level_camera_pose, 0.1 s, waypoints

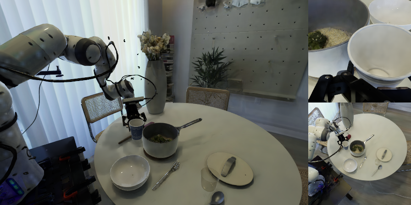R -111 493 761, 29 53 -80, -94 2 -33, 78. Camera 590, -1 39 92, 100 2 0
R472623440529553420406502467078

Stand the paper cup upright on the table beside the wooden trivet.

R475634445527550418405499468078
